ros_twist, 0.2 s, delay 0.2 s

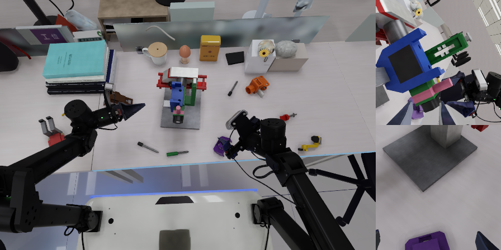R 273 -192 151, 59 50 -63, 64 -77 0, 87. L 352 107 215, 34 -94 -2, -48 -19 86, 25. Camera 32 -29 793, 39 -3 -92, -4 -100 1

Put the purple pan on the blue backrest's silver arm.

right_twist: {linear: {x: -0.013, y: -0.018, z: -0.078}, angular: {x: -0.49, y: 0.43, z: 0.21}}
right_gripper: {position: 0.088}
left_twist: {linear: {x: -0.068, y: 0.031, z: 0.051}, angular: {x: 0.24, y: -0.58, z: 0.17}}
left_gripper: {position: 0.025}
